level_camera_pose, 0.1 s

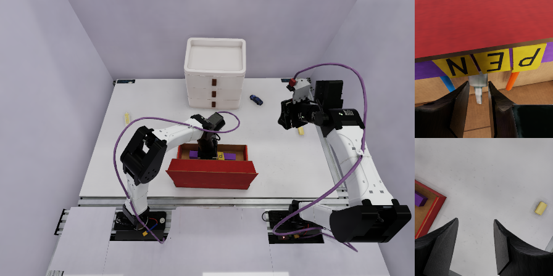R 282 610 441, -33 66 67, 90 2 43, 45. L -1 818 341, 16 98 -9, 98 -17 -7, 24. Camera 853, -1 86 51, 100 2 0
R570652360467566567590502543045 L500704335516598491598483493024

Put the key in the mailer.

R570652360467566567590502543044 L500708336517598494598483492037
